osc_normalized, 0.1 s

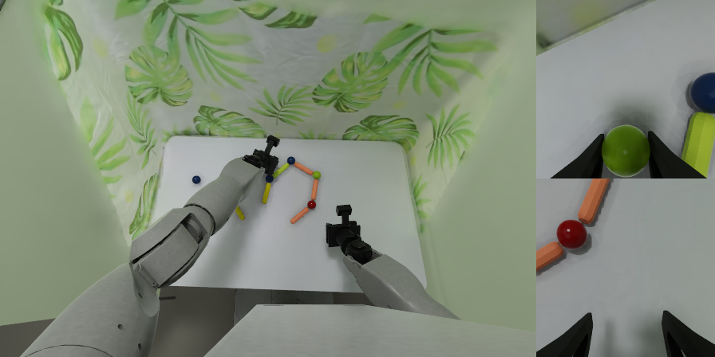R 370 -164 65, 60 6 -79, 10 -100 0, 54. L 644 64 25, 52 -31 -80, -51 -86 1, 34. Base. Head 0 66. Camera 159 63 984, 39 1 -92, 0 -100 -1

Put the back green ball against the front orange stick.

[0.000, 0.000, 0.000, 0.000, 0.000, 0.000, -0.23, -0.015, 0.018, 0.092, 0.001, -0.016, -0.007, 0.47, 0.000, 0.000, 0.000, 0.000, 0.000]
